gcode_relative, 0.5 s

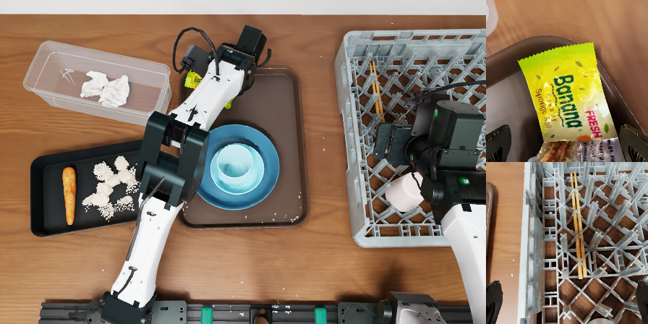R 341 -264 201, 69 -2 -72, -4 -100 -1, 91. L 539 124 34, 40 41 -82, 85 -51 16, 72. Camera 28 34 907, 33 1 -94, 1 -100 -1

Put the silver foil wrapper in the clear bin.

T1 G91 G1 X0.0 Y0.0 Z0.0 A0.0 B0.0 C0.0 S91.5
T2 G91 G1 X0.9 Y-1.5 Z-19.1 A1.2 B5.0 C0.0 S73.0
